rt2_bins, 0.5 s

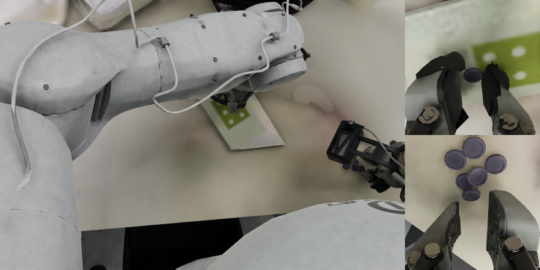R 192 -294 21, 0 -1 -100, 87 -50 1, 20. L 335 -14 22, 0 -1 -100, -94 -34 0, 12. Camera 139 196 842, 14 -20 -97, -3 -98 20

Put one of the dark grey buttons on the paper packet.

0 128 128 123 128 128 128 216 128 128 128 128 128 128 237
